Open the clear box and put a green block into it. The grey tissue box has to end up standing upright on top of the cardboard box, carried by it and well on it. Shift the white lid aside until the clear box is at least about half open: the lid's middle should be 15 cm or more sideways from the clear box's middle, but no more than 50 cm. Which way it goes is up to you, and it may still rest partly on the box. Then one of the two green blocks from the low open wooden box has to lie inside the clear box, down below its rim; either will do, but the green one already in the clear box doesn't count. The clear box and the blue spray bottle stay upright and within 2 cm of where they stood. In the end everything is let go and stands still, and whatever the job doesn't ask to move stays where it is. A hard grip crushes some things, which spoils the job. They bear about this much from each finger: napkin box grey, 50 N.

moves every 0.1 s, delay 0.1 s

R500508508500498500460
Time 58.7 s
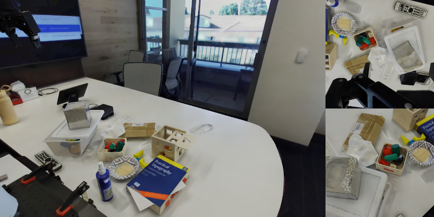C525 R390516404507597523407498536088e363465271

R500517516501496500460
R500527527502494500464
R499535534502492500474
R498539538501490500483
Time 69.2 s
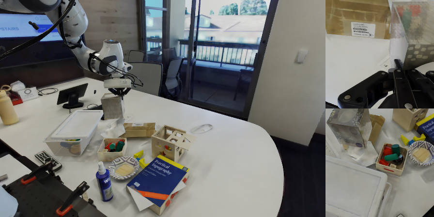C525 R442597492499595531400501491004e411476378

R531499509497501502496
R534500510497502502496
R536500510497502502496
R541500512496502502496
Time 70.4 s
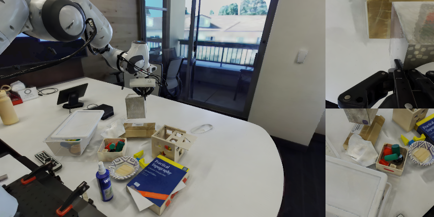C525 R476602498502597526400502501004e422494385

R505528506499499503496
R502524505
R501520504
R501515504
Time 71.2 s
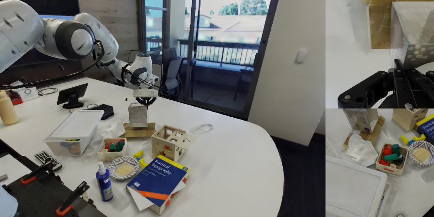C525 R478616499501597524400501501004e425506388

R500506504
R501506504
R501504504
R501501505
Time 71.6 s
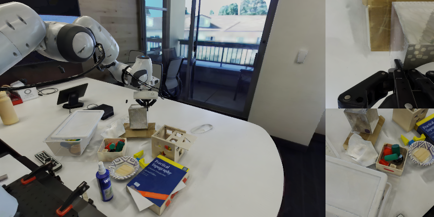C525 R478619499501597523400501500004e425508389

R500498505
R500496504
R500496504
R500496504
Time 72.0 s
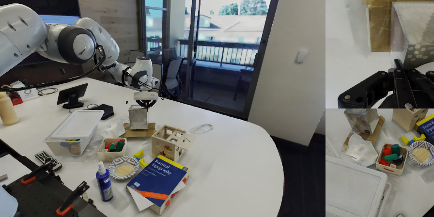C525 R478620499501597524400501500004e425509389

R500496504
R500496504
R500496503
R499497503
R499497503
R499498502
R499498502
R500498502
R500498502
R500498502
R499498502
R499498501
R499498501
hold
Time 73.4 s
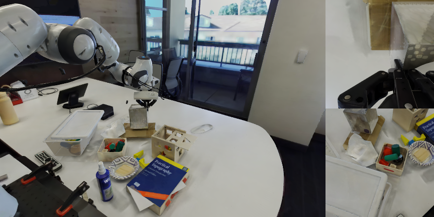C525 R478619500501597524400501500004e425509389

hold
hold
hold
hold
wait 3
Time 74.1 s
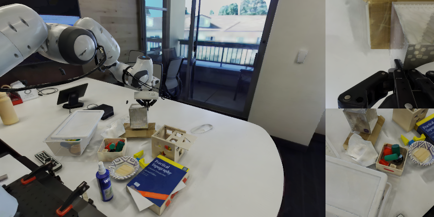C525 R478619500500597525400500500004e426509388

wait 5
R499505499
R499509499
R499513500
R499515501
R500512502
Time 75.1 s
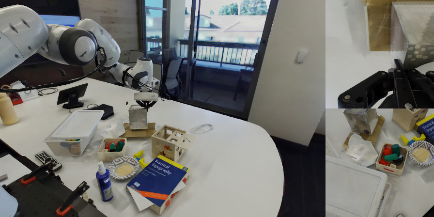C525 R477621499499597525400499500004e426510388

R501507503
R501502504
R501501503
R500501502500501499532
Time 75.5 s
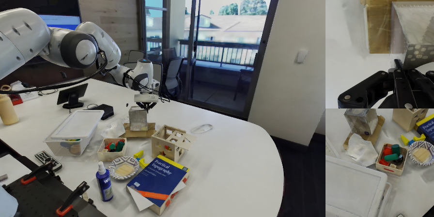C525 R478623500499597524400499500004e426512389

R500501502500501499532
R500501501500501499529
R500502501500501499520
R500502500500501499511
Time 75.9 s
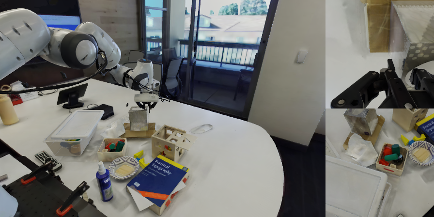C525 R478623500499597525400499500034e426512389

R499502500
R499502500
R499502500
R500502500
R500502500
R500502500
R500502500
R500502500
R500491497
R501479494
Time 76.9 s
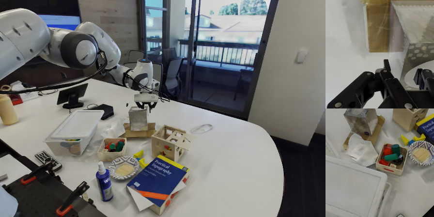C525 R477623500499597525400499500036e426511389

R500462488
R498446482
R482450476497501500510
R467460471495501501510
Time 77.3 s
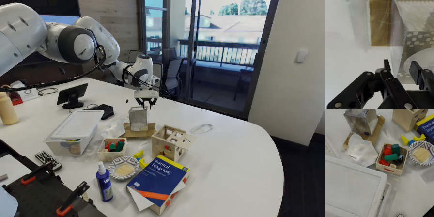C525 R478613501501596526400501500039e425505388

R458474469493501501507
R450486468492501501500
R448492468492501500500
R449495468492501499500
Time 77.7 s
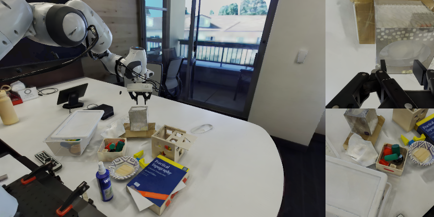C525 R467608498499597523400499499046e421495386

R465494472494501499500
R466493473495501498500
R466493473495501498500
R460493473494501498500
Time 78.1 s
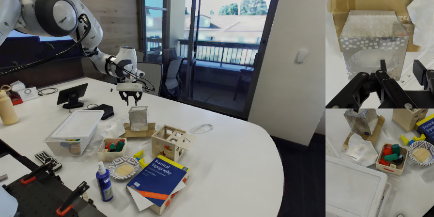C525 R454608494498598518400498499046e415489386

R469493477495501498500
R466494477495500497500
R465495476495500497500
R460497474494501498500
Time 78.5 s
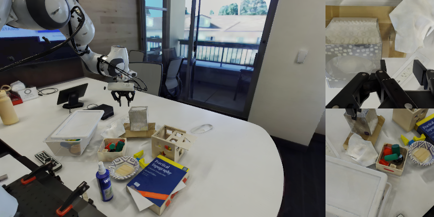C525 R443608491498599513400498499046e410485385

R469496477496501498500
R468498477496501498500
R467500476496501498500
R462502475495500498500
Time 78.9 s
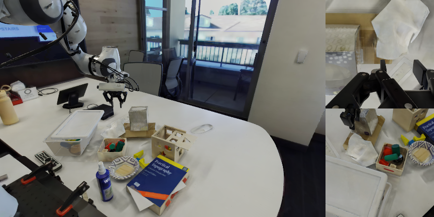C525 R432610488498600509400498499046e405483385

R472500479496500497500
R470502480497500497500
R469505479497501497500
R464508478497501498500
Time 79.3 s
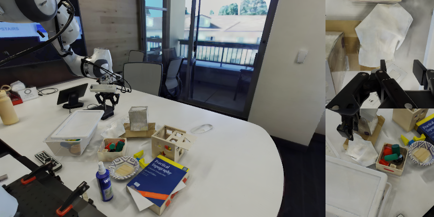C525 R421612485498600505400498498046e401481386

R473505481498501498500
R474507482
R477507482498501498500
R478508482498500498500
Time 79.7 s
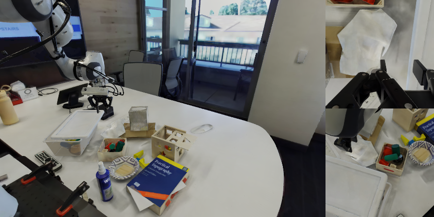C525 R411616483498600503400498498046e397481386

R479507484
R483506487
R486505488
R489504489499501498500
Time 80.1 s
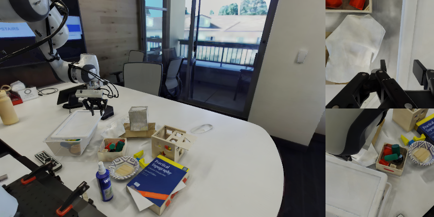C525 R404619480498600501400498498046e395481387

R492504490
R493503491
R494504492
R494505492
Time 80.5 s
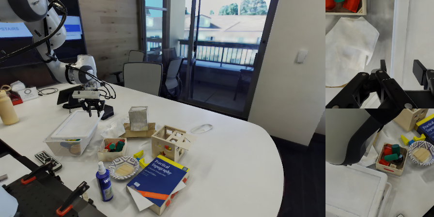C525 R401620479498600500400498498046e393481387

R494505492
R496504493
R498503493
R500501494
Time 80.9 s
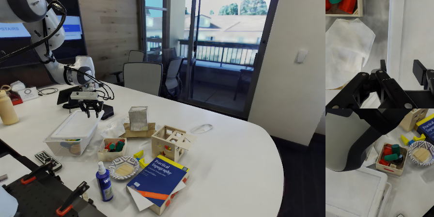C525 R399621478498600500400498498046e392481387

R502500495
R502500495
R502500495
R502500495
R502500495
R502500495
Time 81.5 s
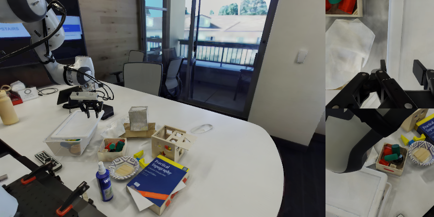C525 R399621478499600500400499499046e392481387

R501499495
R500498496
R500497498
R500496498
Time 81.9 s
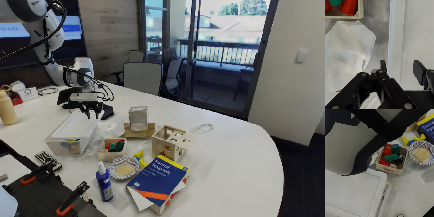C525 R399622477499600500400499499046e392481387

R500495499
R500496499
R499504499
R499512499
R499520499
R499527500499499500500
R499527502
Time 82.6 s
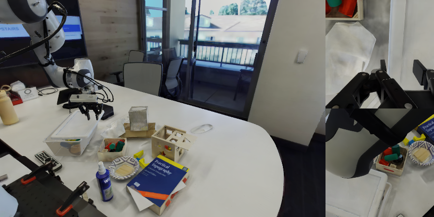C525 R399625476500600500400500499046e392482388

R499523504
R500519507
R500515509
R500510509
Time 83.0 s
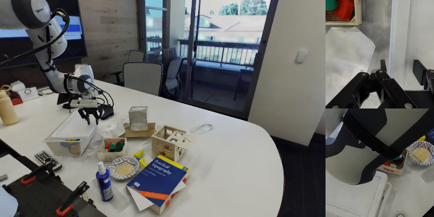C525 R399631475500600499400500498046e392486390

R500507509
R500505508
R500505507
R500505507501500500460
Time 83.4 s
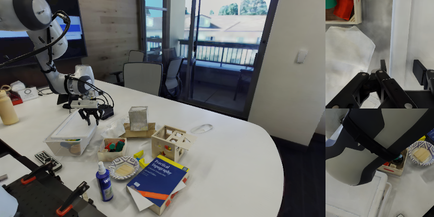C525 R399632475500600499400500498046e392487391

R500505507501500500460
R500506506500500500460
R501507504500500500467
R501507503499500500477
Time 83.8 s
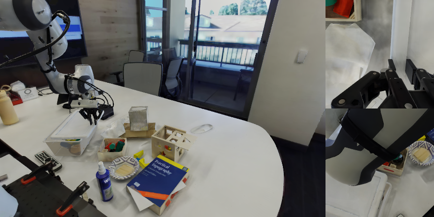C525 R399631476500600500400500498022e392487391

R500508503499500500478
R500508503499500500478
R500507503499500500478
R500507503
R500507503
R500507503
R500507503
R500497503
R500487503
R494479509
R487473516
R477475524
